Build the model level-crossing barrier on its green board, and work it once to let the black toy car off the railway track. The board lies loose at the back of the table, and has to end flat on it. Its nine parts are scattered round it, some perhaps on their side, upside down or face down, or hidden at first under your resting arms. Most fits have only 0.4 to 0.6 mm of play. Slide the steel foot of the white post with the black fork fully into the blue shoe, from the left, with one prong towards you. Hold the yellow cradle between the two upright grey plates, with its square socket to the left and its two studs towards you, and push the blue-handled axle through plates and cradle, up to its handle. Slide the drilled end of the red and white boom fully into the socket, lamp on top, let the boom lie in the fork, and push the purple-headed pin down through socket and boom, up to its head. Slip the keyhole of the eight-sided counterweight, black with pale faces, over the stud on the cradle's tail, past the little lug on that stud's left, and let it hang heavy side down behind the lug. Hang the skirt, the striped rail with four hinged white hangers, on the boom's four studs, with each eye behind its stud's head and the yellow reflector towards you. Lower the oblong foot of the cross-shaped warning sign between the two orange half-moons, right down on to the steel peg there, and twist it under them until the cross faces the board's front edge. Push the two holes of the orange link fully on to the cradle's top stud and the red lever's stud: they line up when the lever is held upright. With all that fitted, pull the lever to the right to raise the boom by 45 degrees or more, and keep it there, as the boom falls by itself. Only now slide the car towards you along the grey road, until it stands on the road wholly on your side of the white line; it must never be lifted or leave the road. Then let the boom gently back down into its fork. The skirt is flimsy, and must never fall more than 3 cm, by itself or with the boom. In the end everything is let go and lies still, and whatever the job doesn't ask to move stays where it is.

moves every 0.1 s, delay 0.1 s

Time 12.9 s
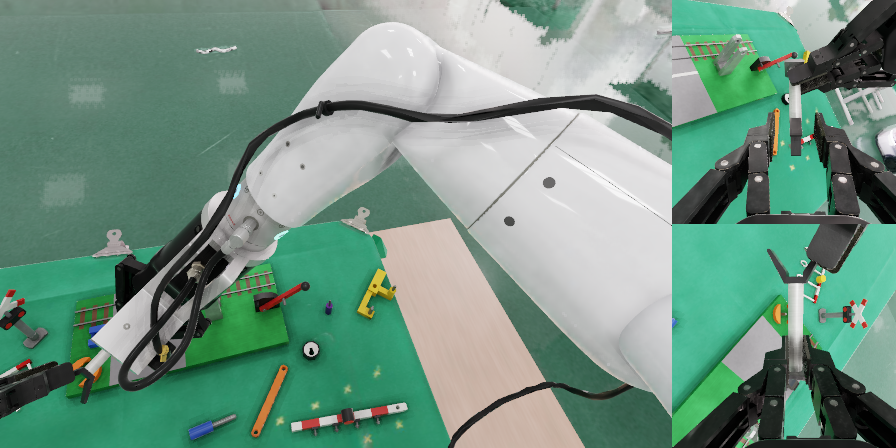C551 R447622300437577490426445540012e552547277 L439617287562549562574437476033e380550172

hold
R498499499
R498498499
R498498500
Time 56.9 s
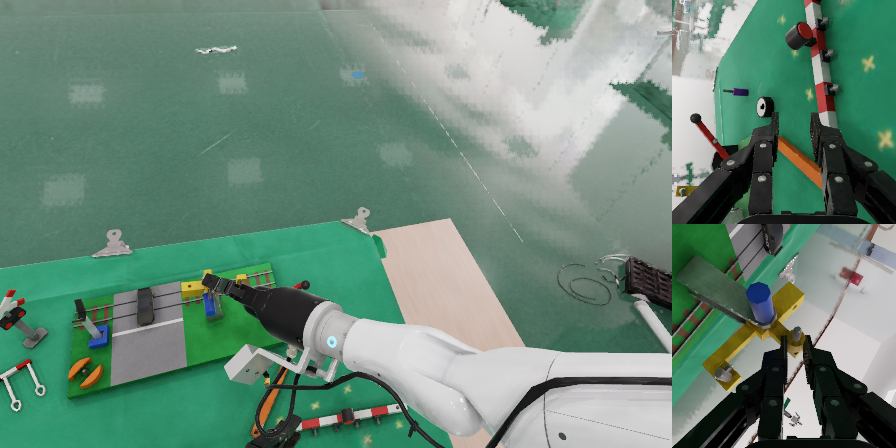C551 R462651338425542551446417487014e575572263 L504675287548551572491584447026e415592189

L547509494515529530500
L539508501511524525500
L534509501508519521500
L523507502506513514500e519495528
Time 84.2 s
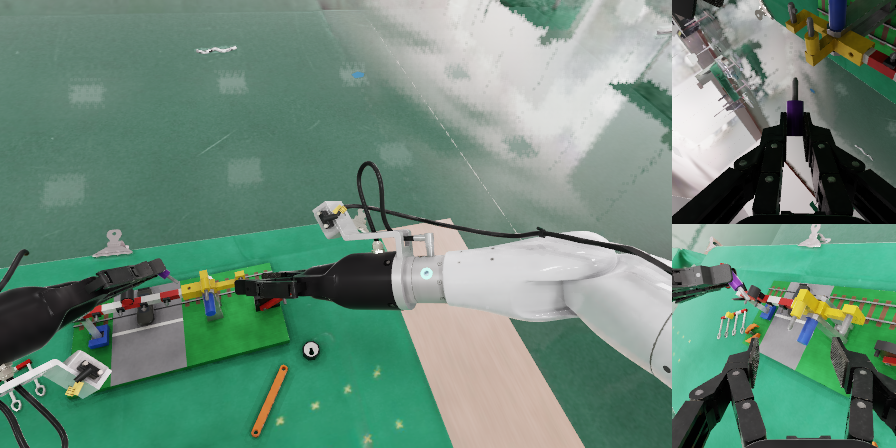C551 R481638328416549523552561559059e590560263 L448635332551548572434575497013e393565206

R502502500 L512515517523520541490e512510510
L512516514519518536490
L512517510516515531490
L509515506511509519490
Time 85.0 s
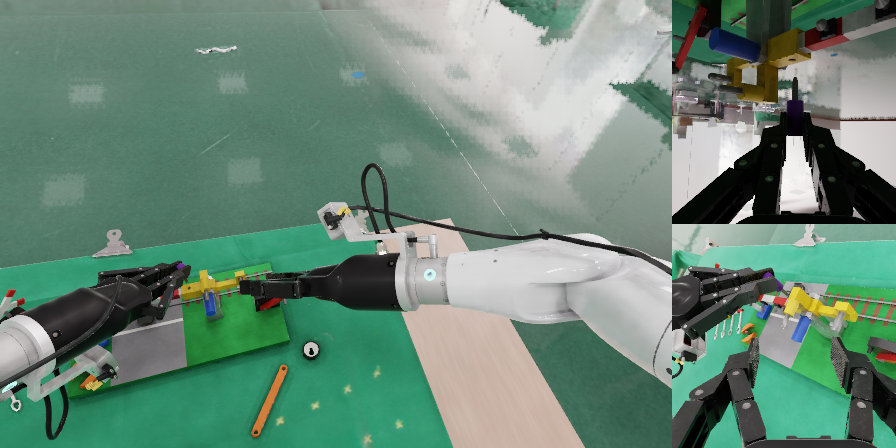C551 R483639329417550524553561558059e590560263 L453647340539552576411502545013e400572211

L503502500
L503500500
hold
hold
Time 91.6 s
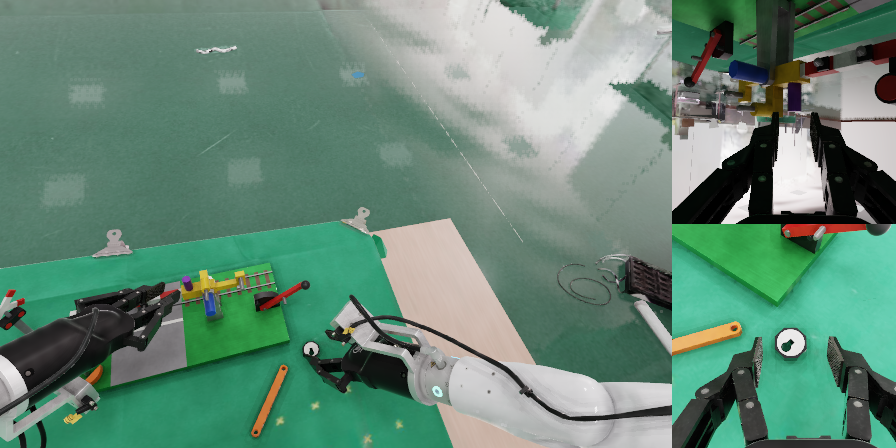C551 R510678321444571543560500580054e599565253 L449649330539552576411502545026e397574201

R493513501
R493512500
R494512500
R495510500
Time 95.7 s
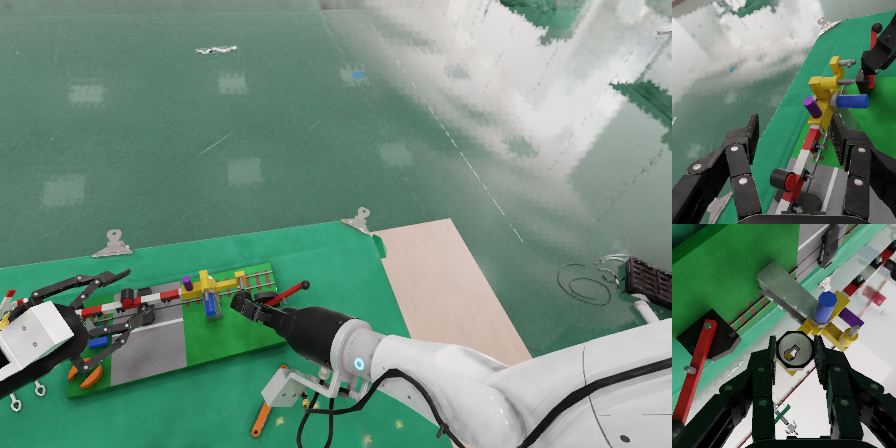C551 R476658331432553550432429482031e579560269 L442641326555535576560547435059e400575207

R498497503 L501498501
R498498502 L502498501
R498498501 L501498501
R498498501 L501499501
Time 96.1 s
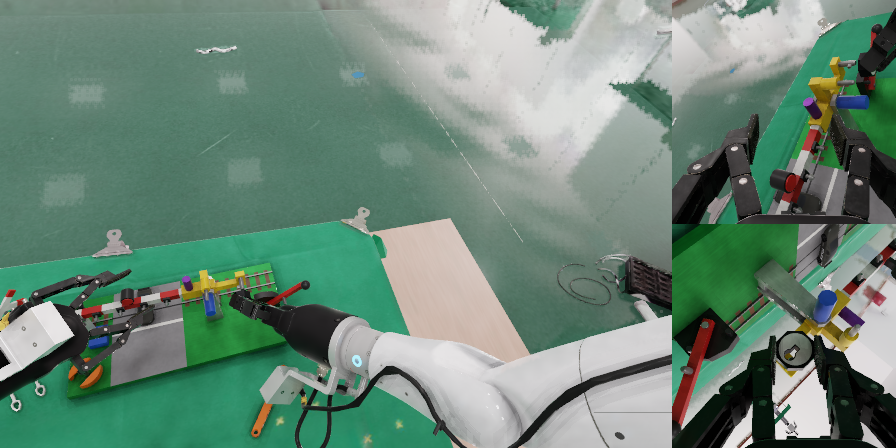C551 R475658332432553550432429482031e578560269 L442641326555534576560547435059e400575207

R498498501
R499498501
hold
hold
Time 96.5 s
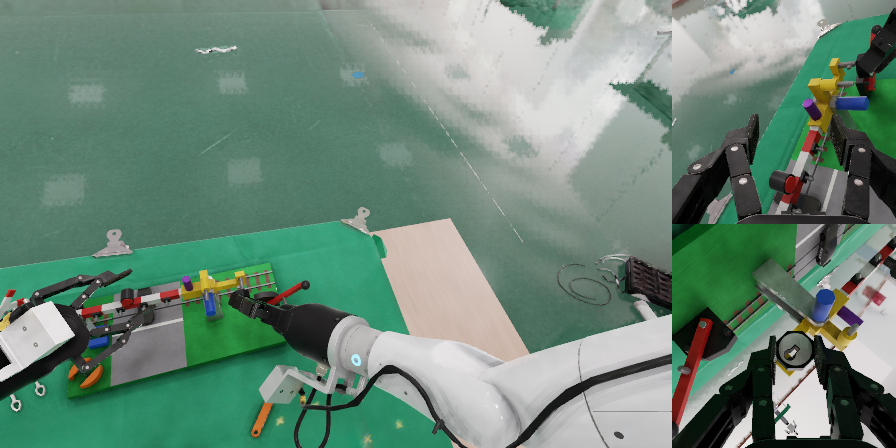C551 R475658332432553550432429482031e578560269 L442641326555534576560547435059e401575207

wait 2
R500499502
R499499504
R499499505
R498500503
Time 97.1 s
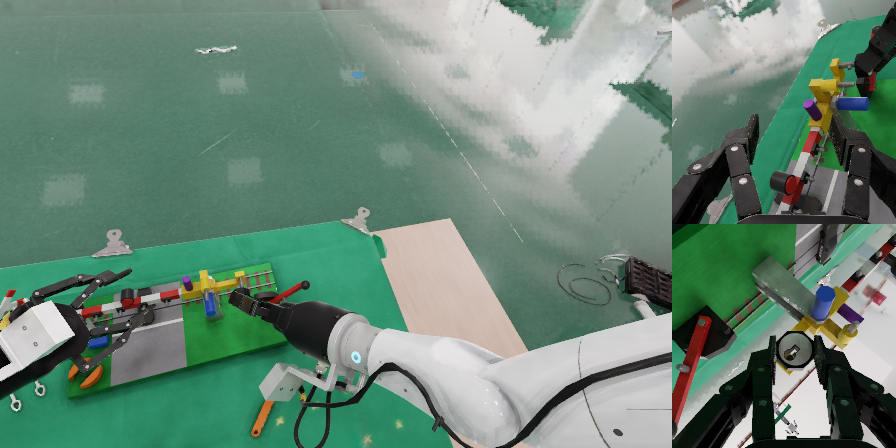C551 R475657333432553551432429482031e578560269 L442641326556534576560547435059e401575207

R498500502
R499500502
R499501501
R499500502
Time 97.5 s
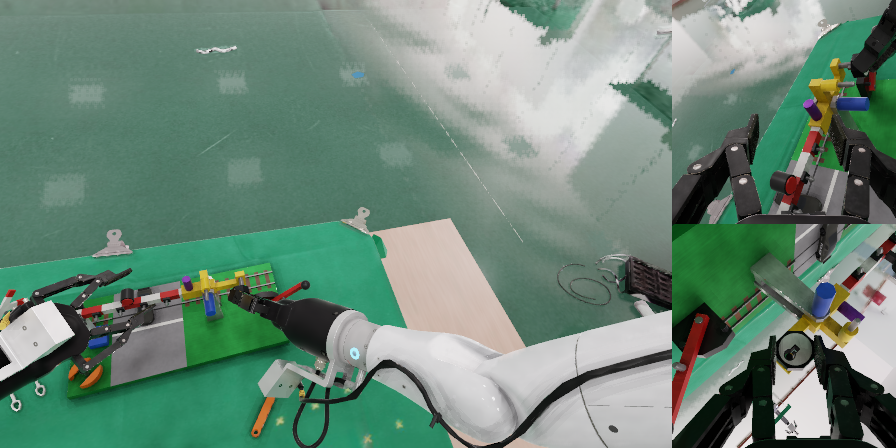C551 R475657334432553551432429482031e577560269 L442641326556534576560547435059e401575207

R499501502
R499501502
hold
hold
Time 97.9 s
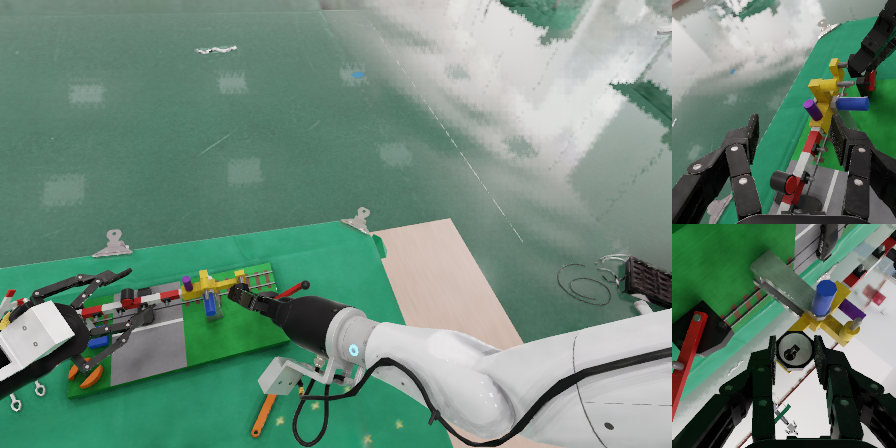C551 R474657335432553550432429482031e577560269 L442641326556534576560547435059e401575207

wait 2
R499500502500499500490
R498500504
R498500505500498499490
R498500505500497499490
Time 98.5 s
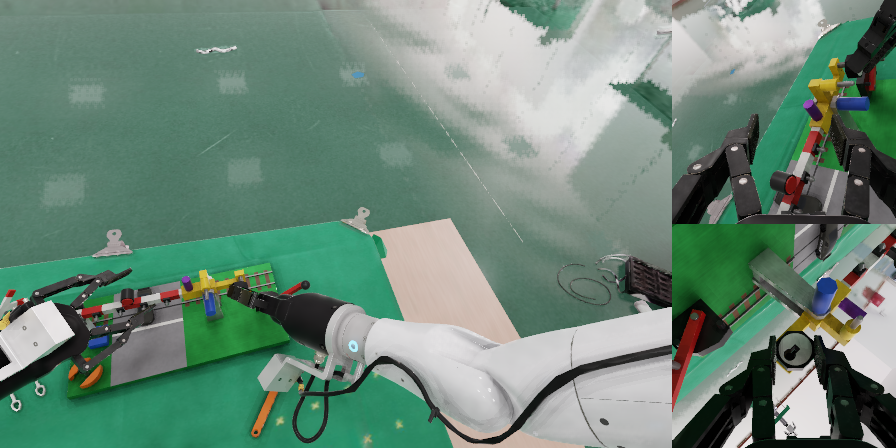C551 R474657336431553550432429482031e577560269 L442641326556534576560547435059e401575207

R498499506
R498499506
R498500505
R498500506
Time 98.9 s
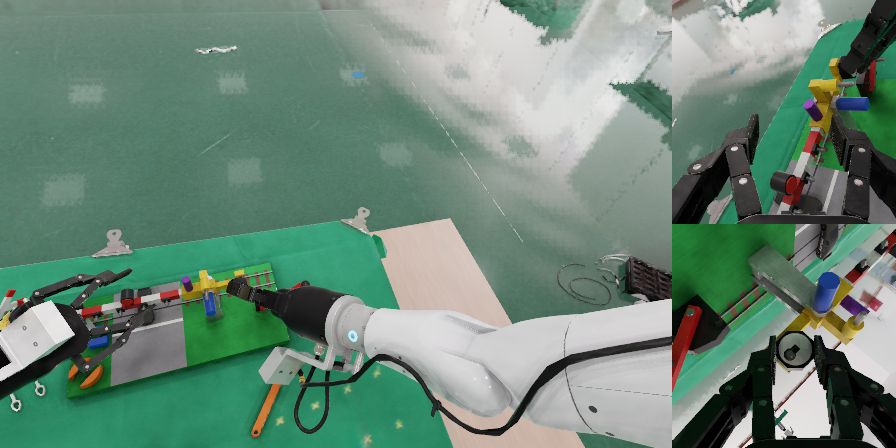C551 R473657338431553548432429481031e575560270 L442641326556534576560547435059e401575207

R498500506
R498500506
R499499504
hold
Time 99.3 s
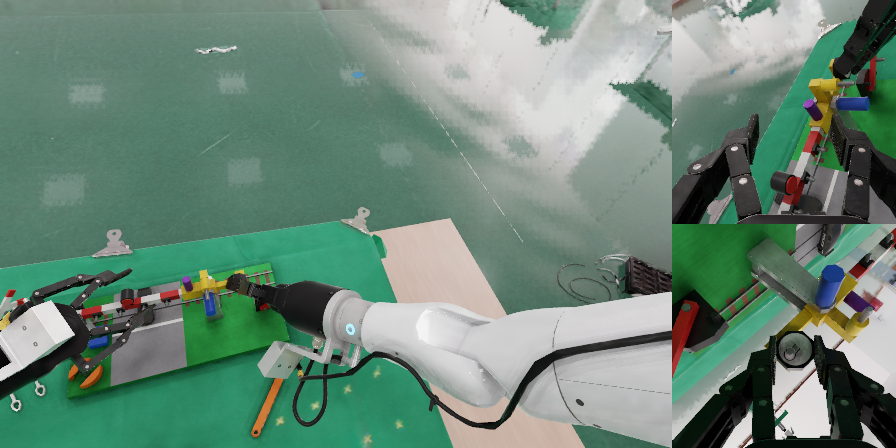C551 R472658340431554548432429481031e573560271 L442641326556534576560547435059e401575207

R500498501
R500498501
R500499501
R500499501
hold
R500499501500501500520 L496502498499502504481
R500499501500501501520 L492504496497504507481
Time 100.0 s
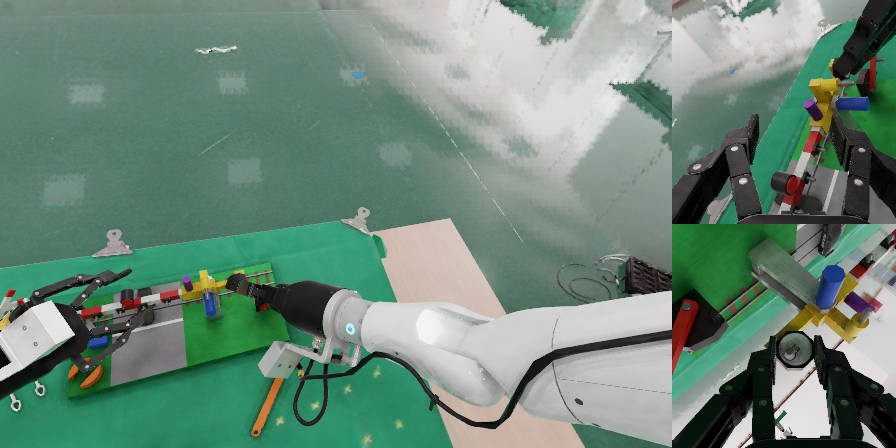C551 R472658340431554548432430480032e573559271 L442641326556535575559547435056e400574207

R500500500499501501517 L480508491495506514486
R501504497500499499505 L471512487494508520500
R502502496 L460516483492511527500
R504498497 L453519480490513532500
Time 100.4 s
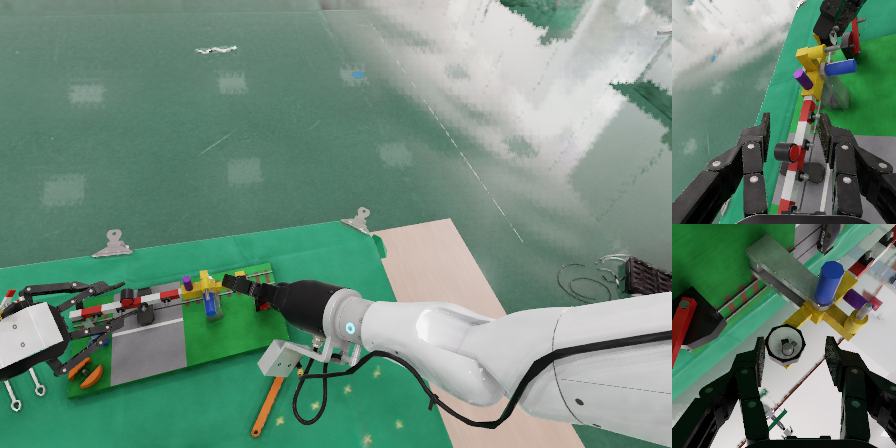C551 R472657340431553548432429480050e573559270 L435645322554552567541552426040e394564209

R507494496 L449519479490514535500
R509492496 L447521478490514537500
R512491494 L447524478489514537500
R514491494 L448524480490515537500
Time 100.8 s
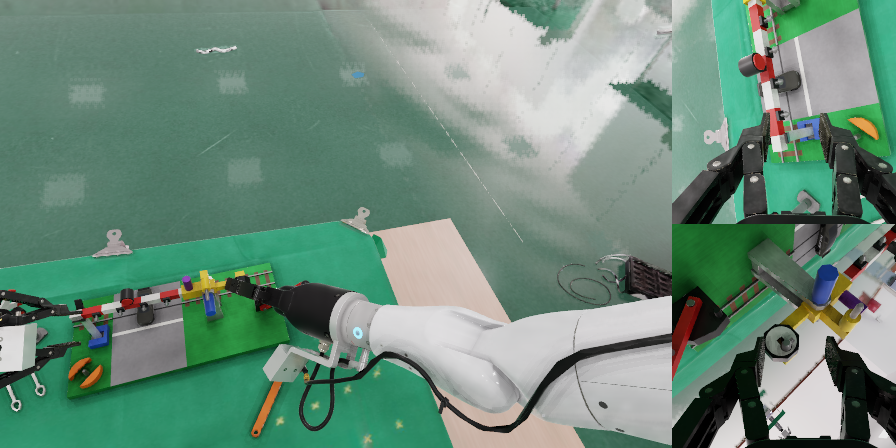C551 R475655337430553548432430479050e577558270 L416653313532582547502550413040e389546215

R513492495 L452527482490515537500
R511492496 L454529483490515537500
R507493497 L457528485491515536500
R505495498 L459528487492515535500
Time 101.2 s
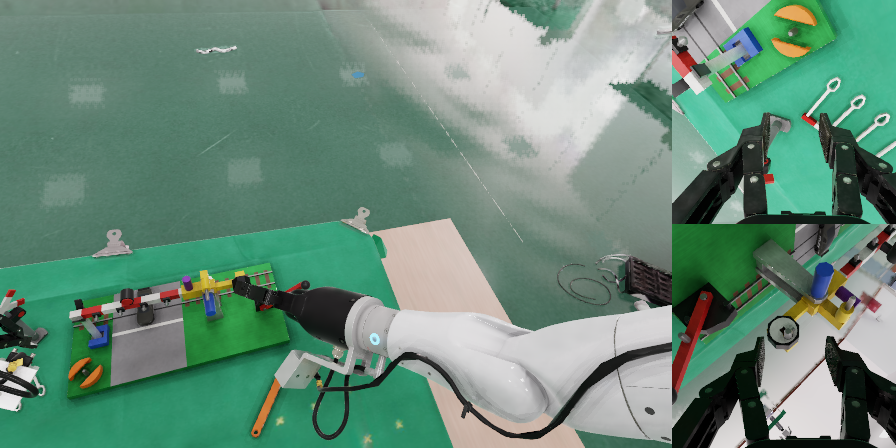C551 R479653335430553548432430480050e583556269 L395665305493595531466527410040e396537227

R503497499 L467524489494513529500e529521523
R501498501 L474521488496510523500e524528514
R501499502 L481515491498506516500
R500499501 L489510495498506511500
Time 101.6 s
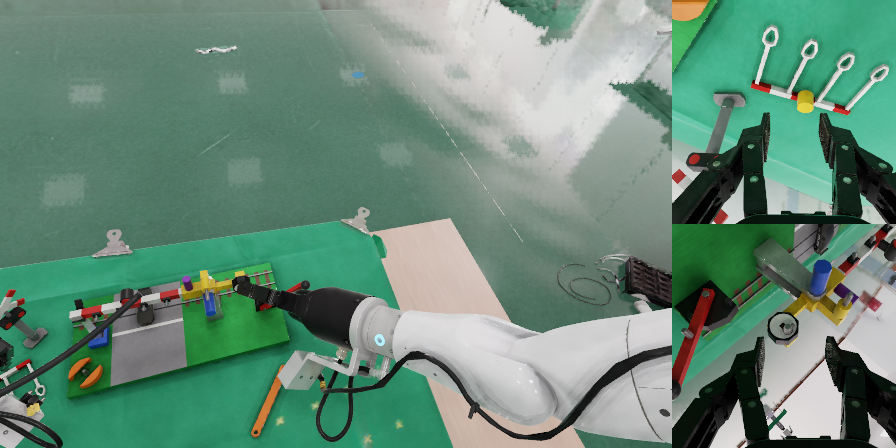C551 R480652334430553548432429480050e584555269 L382673301462588528448505414040e406542237

L495504498499503505500
L497502498
L498501499
hold
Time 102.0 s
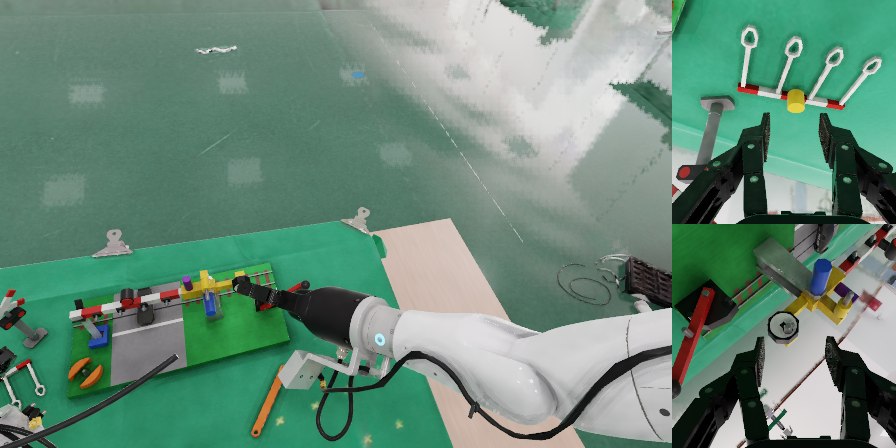C551 R480652334431553548432429480050e584555269 L380675300458586528445500416040e409546238

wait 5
L499502501
L498505502
L496509503
L496512503
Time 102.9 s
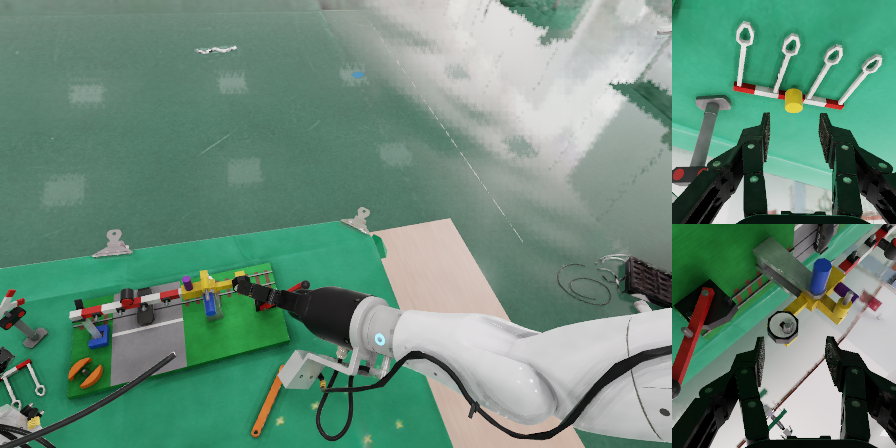C551 R480652334431553548432429480050e584555269 L379676300457586528445500416040e410546238

L496513503
L497512504500500500500
L497511504
L498510504
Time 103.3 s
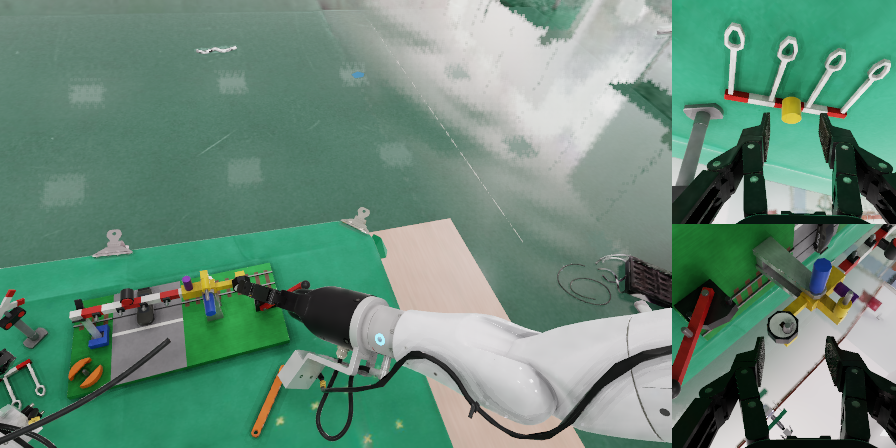C551 R480652334430553548432429480050e584555269 L376681301457586528445499416040e412551238

L498509503e504514497
L499507503e503512496
L499504501
hold
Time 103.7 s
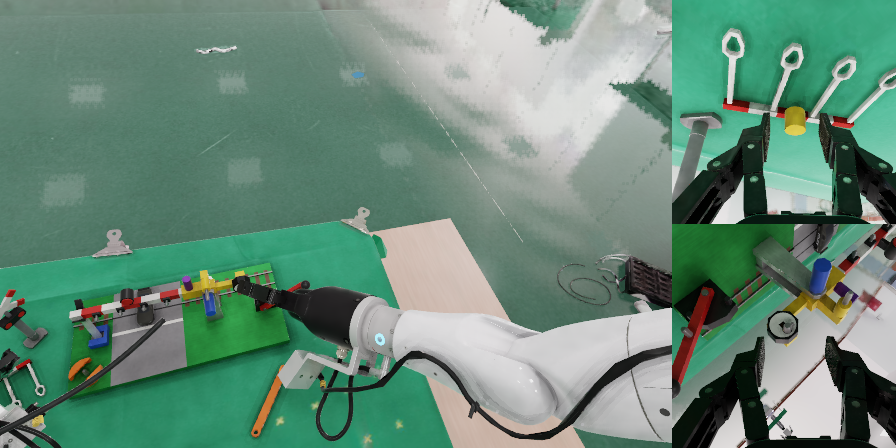C551 R480652334430553548432429480050e584555269 L375684302457586528445500416040e413555237

L502500501
hold
hold
L501500500500500500467
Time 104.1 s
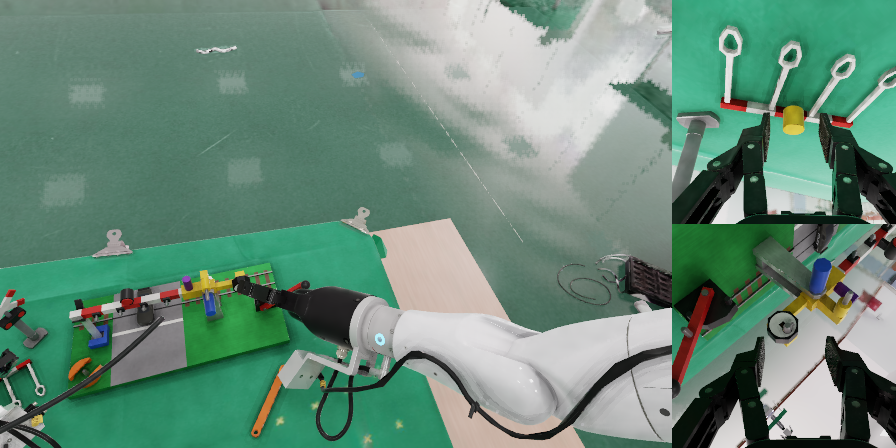C551 R480652334430553548432429480050e584555269 L375684303457586528445500416040e413556237

L501500500500500500467
L501500500500500500476
L501500500500500500491
L501500500500500500491
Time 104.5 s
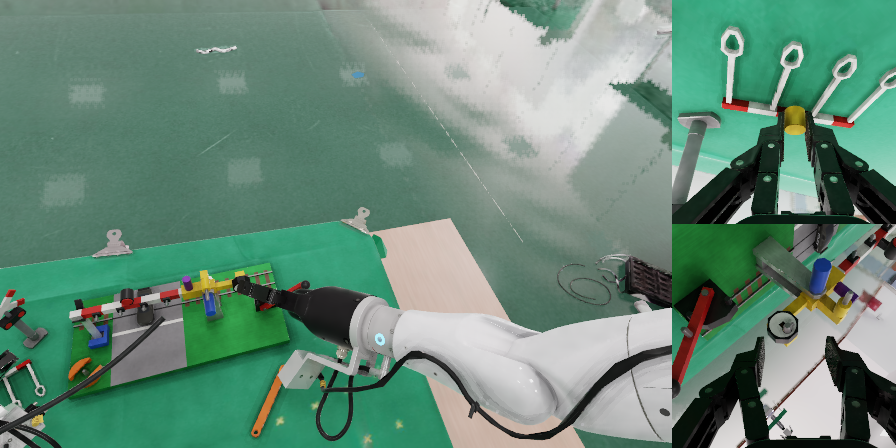C551 R480652334430553548432429480050e584555269 L375684303457586528445500416017e413556237

L500500500500500500491
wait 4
R496497496499497498500 L500497500
R491495493498495496500 L500493500
R481488487498491492500 L498488500501499499490
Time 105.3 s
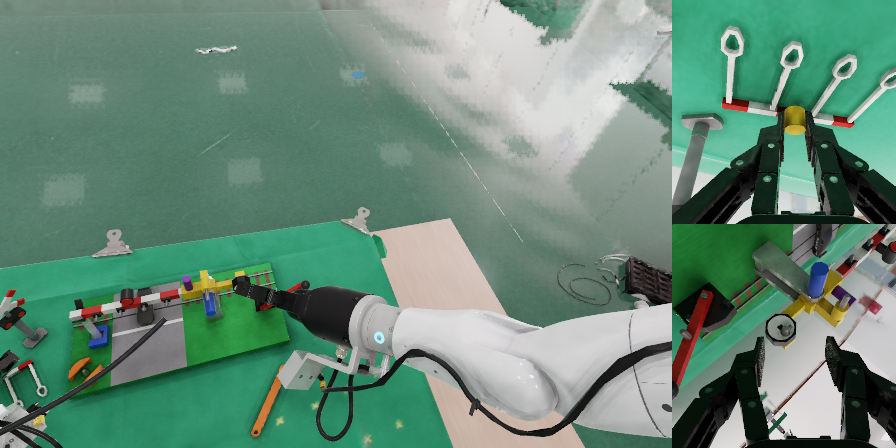C551 R479651334430555546431430480050e583552270 L376684303457586528445500417017e413555237

R472485481498487490500 L495484500
R461477477501483490500e482473513 L499480499504496492490
R457476474505479490500 L506478500508493484490
R458481473505481495500 L509476499513487477490
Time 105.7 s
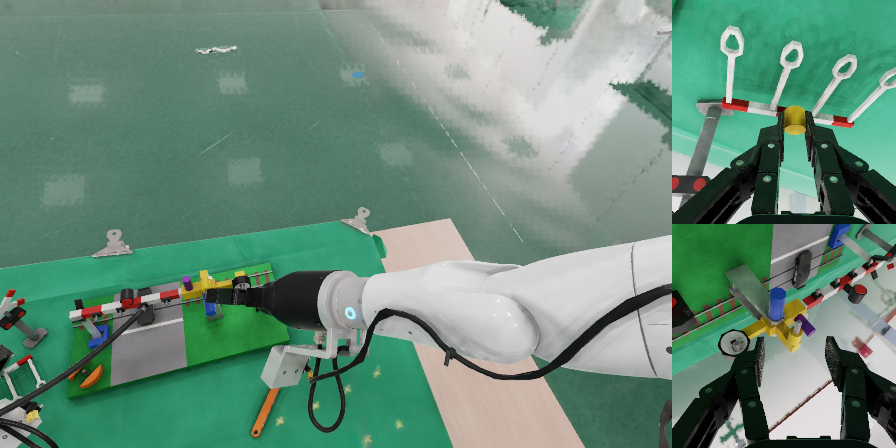C551 R468645326431564533428440465050e578543274 L378678303464588530448508415017e405549233

R464486477506483498500e496523496 L515478497516484472490
R478497482503489500500e499524495 L523481496517480469490e456495440
R486501487502492500500 L524483495517477468490
R494502493500497500500 L531489494515476467490
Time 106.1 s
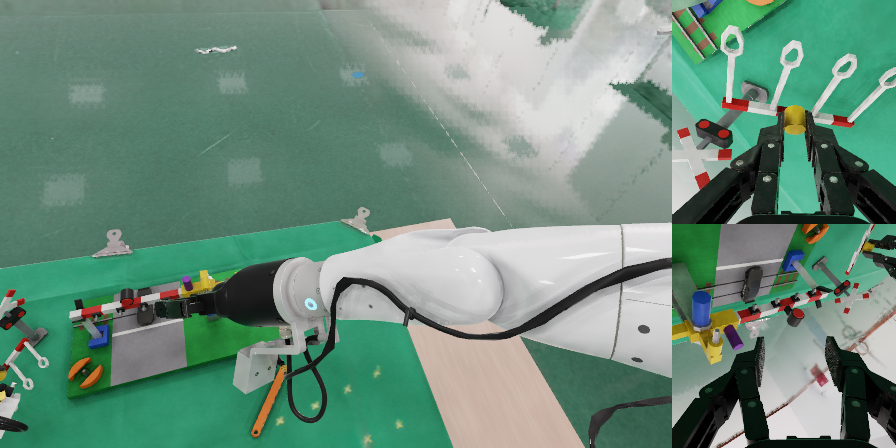C551 R455638319427564524436446446050e576547274 L385671303487590543473538412017e389543216

R497501496 L531490494514474466490
R500502498 L534492497512473465490
L535495498510472465490
L535499503508470466490
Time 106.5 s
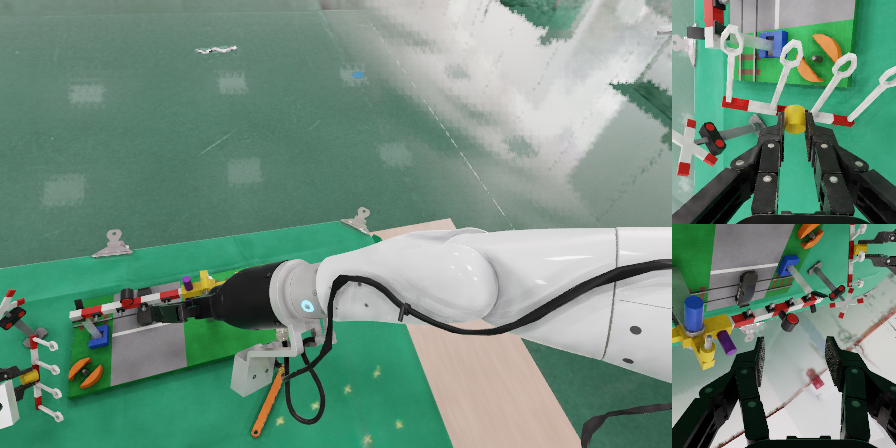C551 R454639317426564522437446444050e575549274 L402667301513578561535554424017e382548197

L537502504506470466490
L539505508505470466490e512533491
L542508510504468466490e517540495
L541510513504466466490
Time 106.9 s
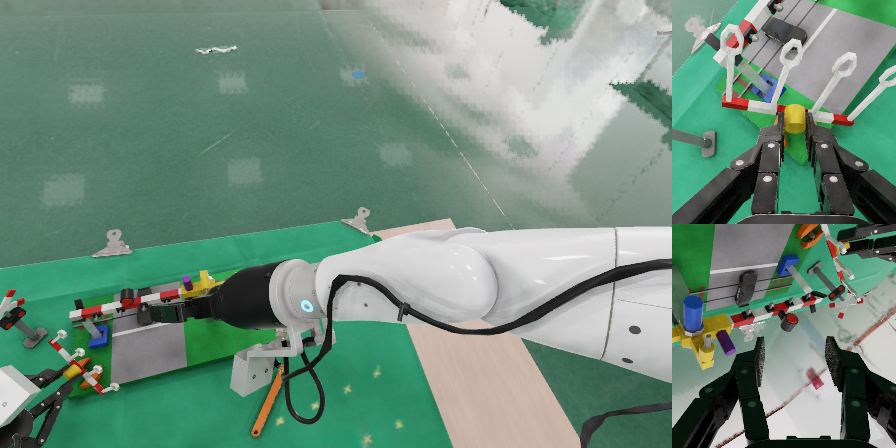C551 R454639317426564522437446444050e575549274 L417668303518564575583530454017e385559192

L540513514503464466490
L534513517504466471490
L531513519505466475490
L519511519504471483490
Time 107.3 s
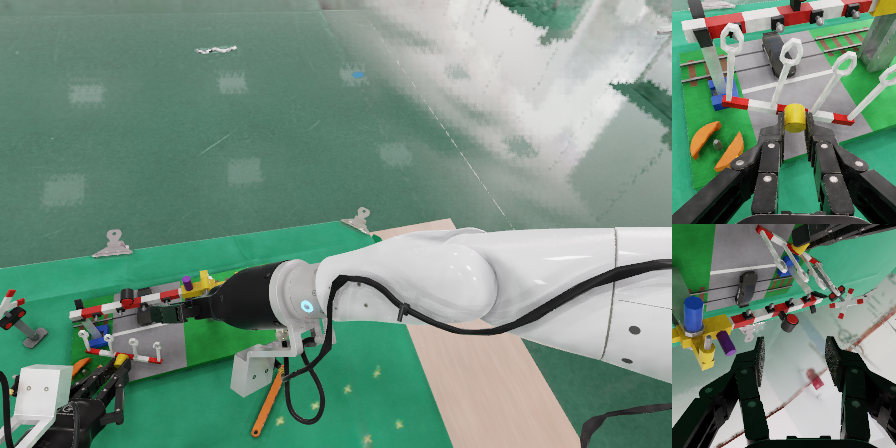C551 R454639317426564522437446444050e575549274 L430672309508555583600494495017e396576192

L512509518503475487490
L500504517502484494490
L498503514501493497490
L494501510
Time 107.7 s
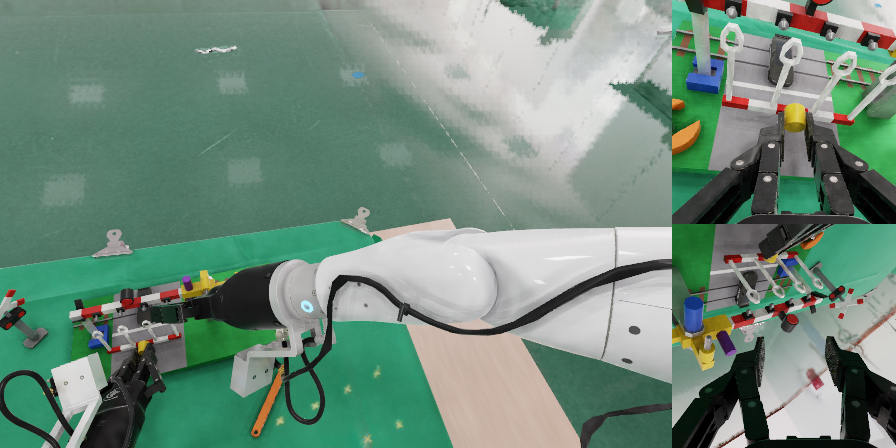C551 R454639317426564522437446444050e575549274 L436675316489551585593474528017e416591197

L494499509
L499500505
L499500502
hold
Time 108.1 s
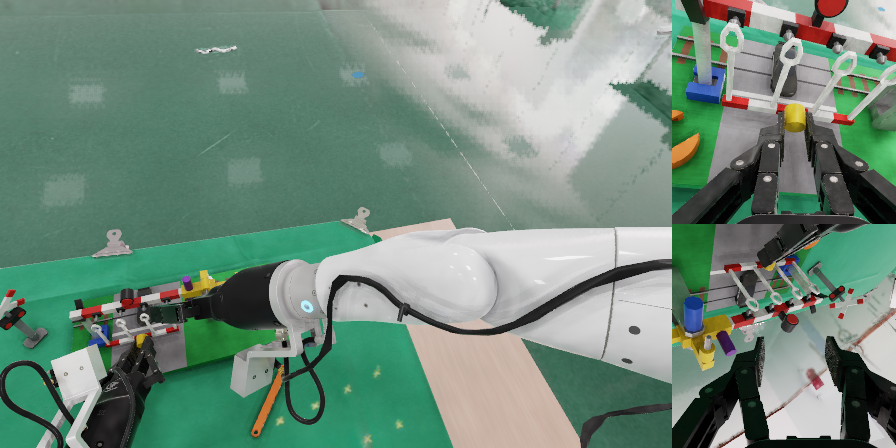C551 R454639317426564522437446444050e575549274 L435675319488551585592474529017e417591199

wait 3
L498500502499500501490
L497500503
L498499504
L500500503
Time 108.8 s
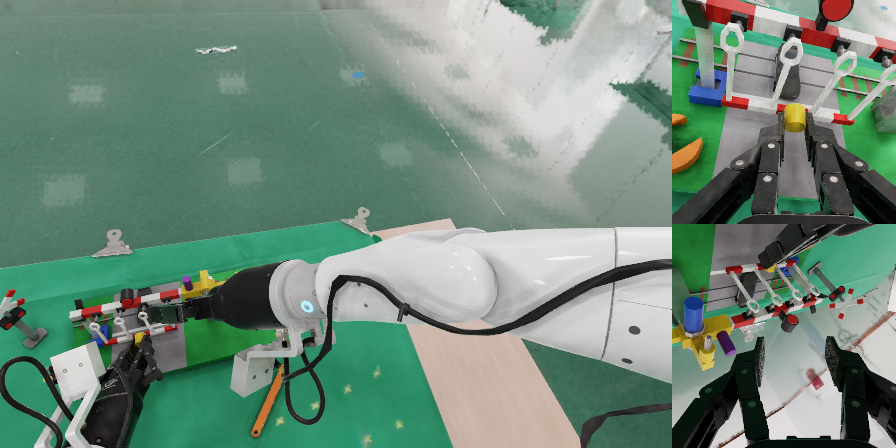C551 R454639317426564522437446444050e575549274 L434675320487552585592475529017e417591200

L499501504
L500500505
L500500503
hold
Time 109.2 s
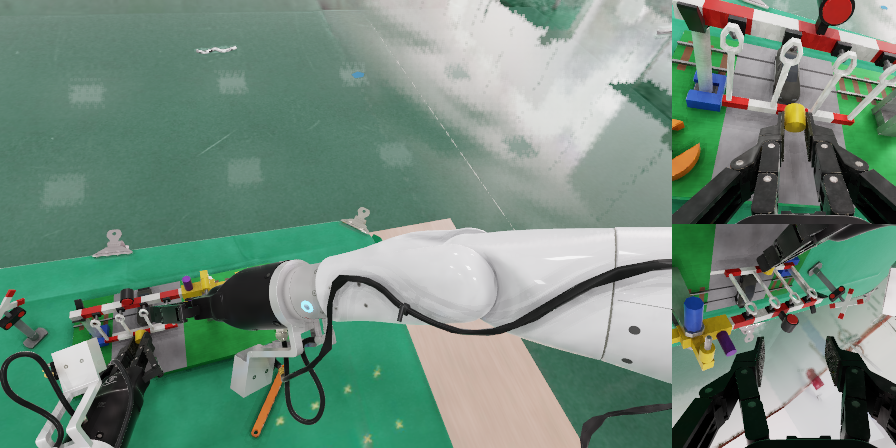C551 R454639317426564522437446444050e575549274 L434676321487552585592475529017e417591201

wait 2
L500500501
L499500502
L499500503
L499500503
L499500502
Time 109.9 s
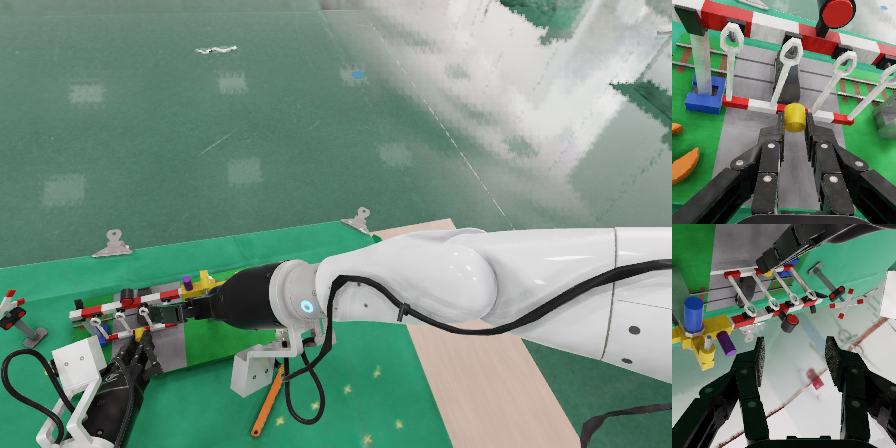C551 R454639317426564522437446444050e575549274 L433676322487552585592475529017e417590201

L499500502
hold
hold
hold
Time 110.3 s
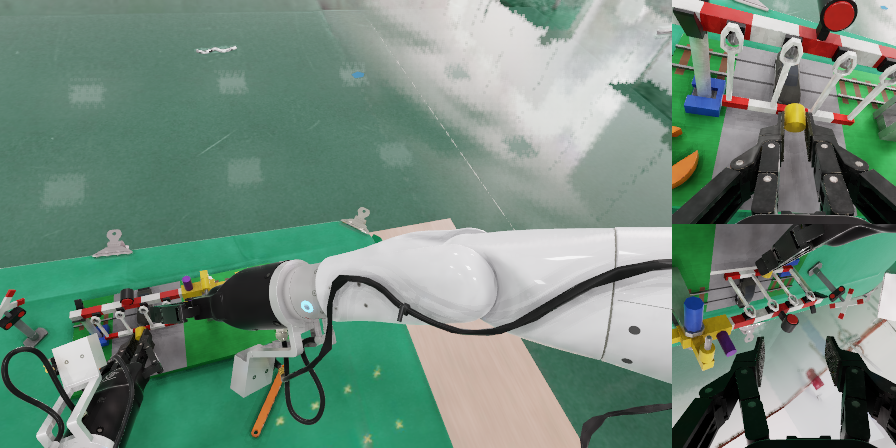C551 R454639317426564522437446444050e575549274 L433676323487552585592475529017e417590202

hold
L499500502
L499500504
L499499505
L499500505
L499500503
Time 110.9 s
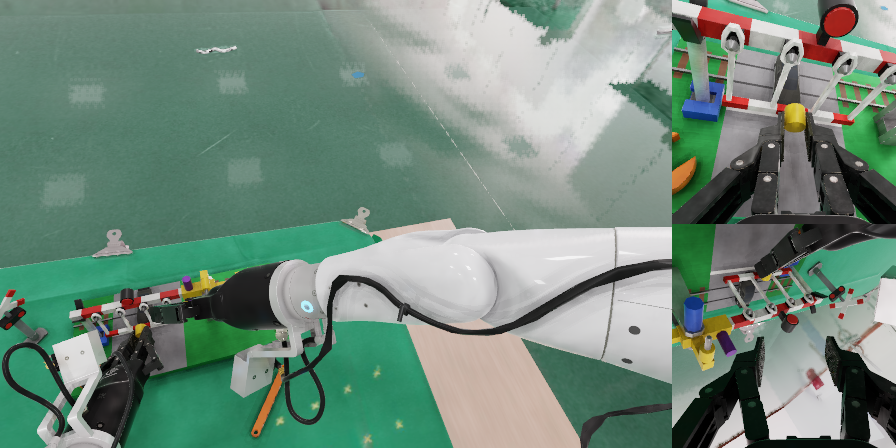C551 R454639317426564522437446444050e575549274 L433676324487552585592475529017e417590202

hold
L499501500
L499502500
L499504499
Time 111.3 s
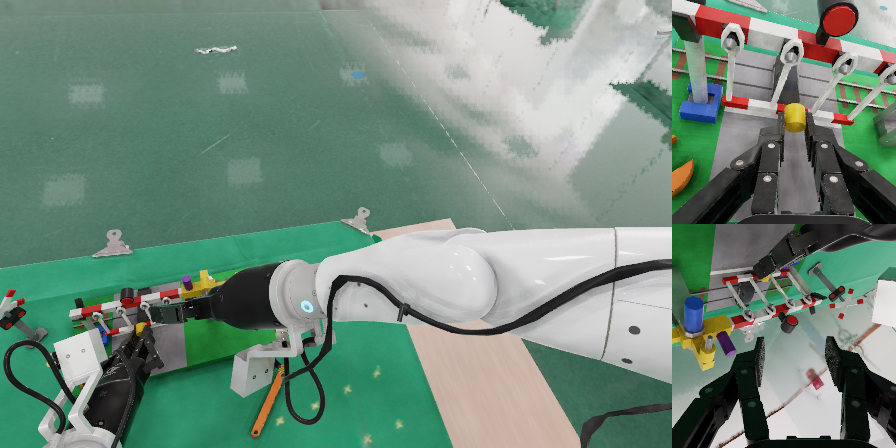C551 R454639317426564522437446444050e575549274 L433676324488552585592474529017e418590203

L498505499
L499503499
hold
hold
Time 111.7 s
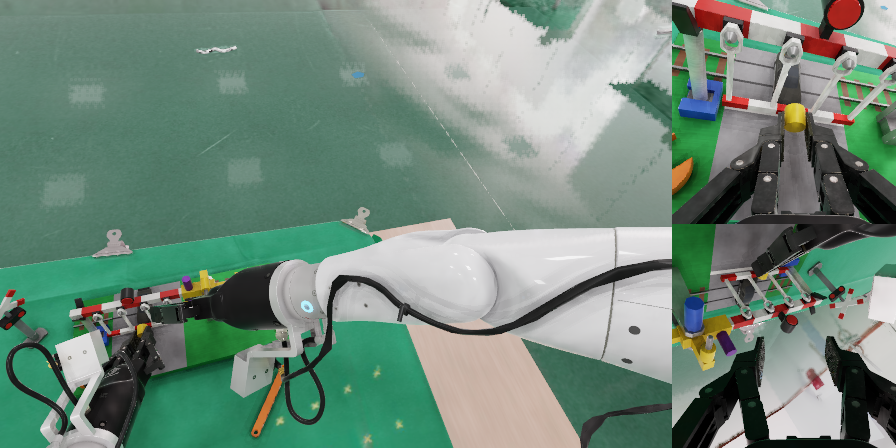C551 R454639317426564522437446444050e575549274 L433677324488552585592475529017e419591203

hold
L499500499500500500520
L499500499500500500520
L499500499500500501517
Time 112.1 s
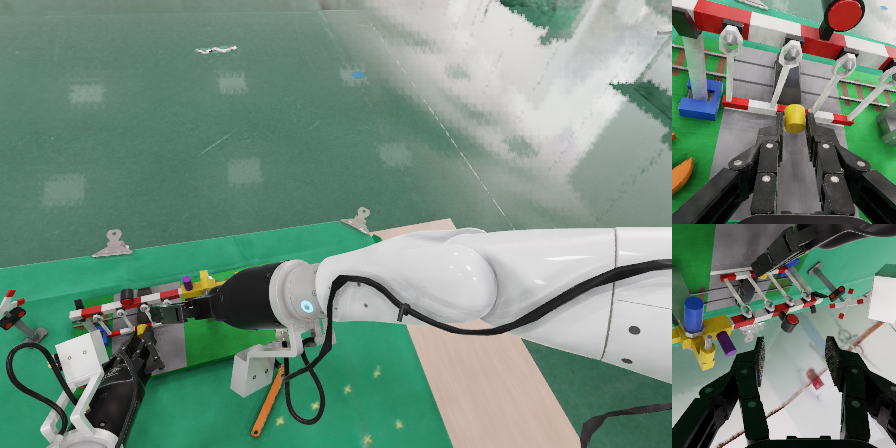C551 R454639317426564522437446444050e575549274 L433677324488552585592474529019e419591203

L499501499500500501505
hold
hold
hold
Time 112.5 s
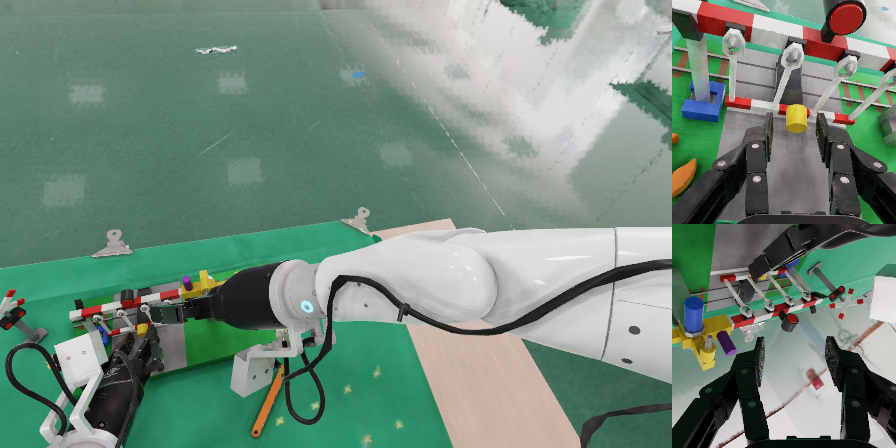C551 R454639317426564522437446444050e575549274 L432677324487551585592475529036e419591202

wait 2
L501499497
L502497495
L501494491
L499492488
L499490484
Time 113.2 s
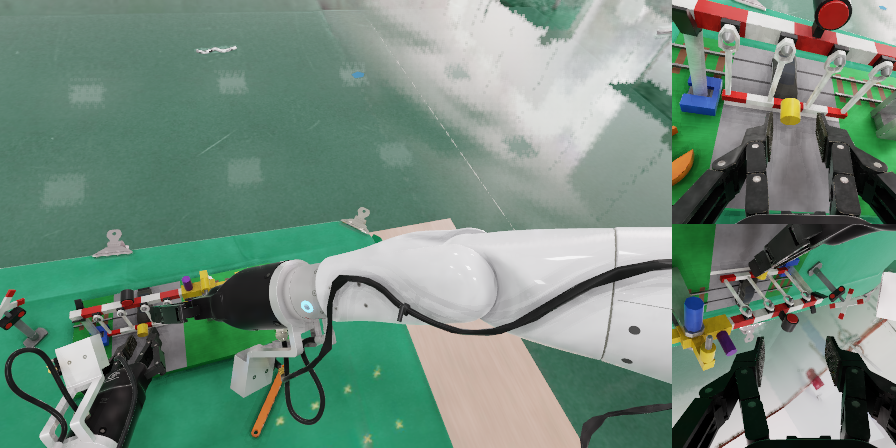C551 R454639317426564522437446444050e575549274 L434676322488551585592475529036e417591201

L499489482
L491489481500498503500
L483490482501496506500
L465494487500494509500
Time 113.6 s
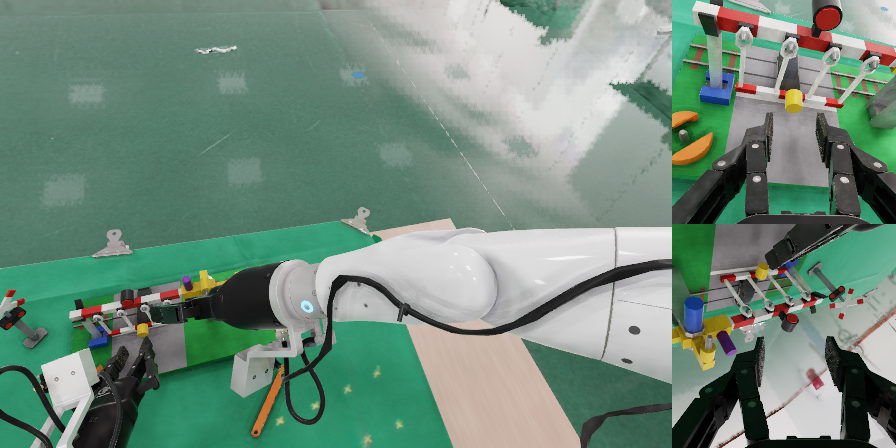C551 R454639317426564522437446444050e575549274 L434672316487551585593476529036e414590197

L453497493499492511500
L441500499498490510500
L437503502498488509500
L438506508498488507500e508501512
